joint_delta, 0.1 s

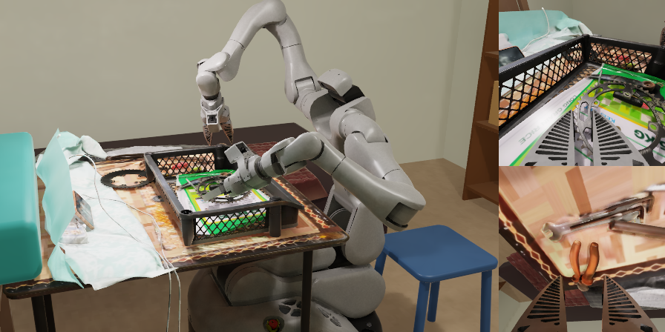R joints 100 -18 -164 -130 69 -58 66, 264 -379 57, -27 -46 -85, 92 -37 -9, 72. L joints 66 71 -21 -139 -82 63 -22, 438 85 43, 42 -71 -56, -86 -51 1, 30. Camera 879 1625 720, -32 -88 -34, -94 34 0

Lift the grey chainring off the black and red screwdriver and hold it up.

R500500500500500500500502 L470510456512421545545470
